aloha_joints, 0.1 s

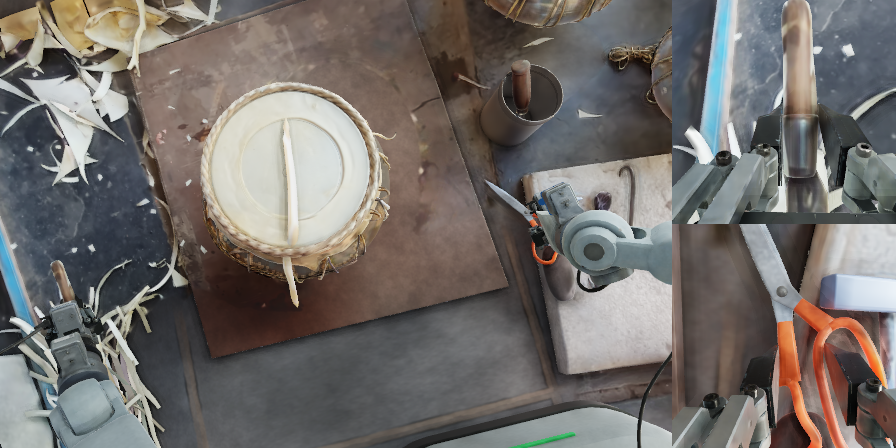R joints -19 53 -63 88 110 -28 62, 389 -195 74, 19 -19 -96, 17 -96 22, 30. L joints 48 -42 -10 -27 -33 -3 13, 468 763 98, 68 34 -65, 14 -93 -34, 23. Camera 339 254 1081, 15 -4 -99, -24 -97 0
[0.839, -0.737, -0.176, -0.476, -0.578, -0.053, 0.224, 0.22, -0.326, 0.932, -1.093, 1.542, 1.919, -0.481, 1.090, 0.30]

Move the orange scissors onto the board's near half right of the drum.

[0.822, -0.711, -0.191, -0.564, -0.615, 0.077, 0.303, 0.00, -0.307, 0.920, -1.074, 1.620, 1.955, -0.474, 1.160, 0.00]
